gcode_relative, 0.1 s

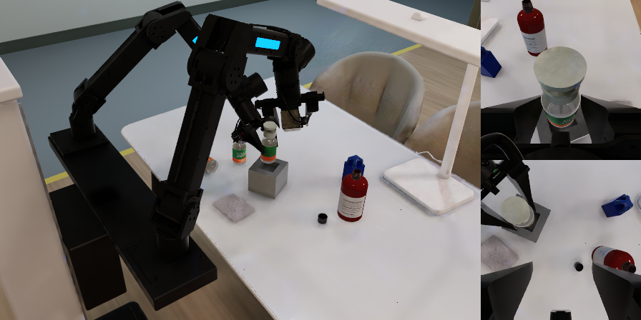R 435 -91 271, 28 11 -96, 77 -62 15, 64. L 436 -3 147, 9 -78 -62, -99 -12 0, 44. Camera -269 -857 871, 47 67 -57, 82 -58 0

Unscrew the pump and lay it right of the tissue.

T1 G91 G1 X0.0 Y0.0 Z0.0 A0.0 B0.0 C0.0 S62.3
T2 G91 G1 X-0.1 Y0.0 Z-0.6 A0.0 B0.0 C0.0 S30.4
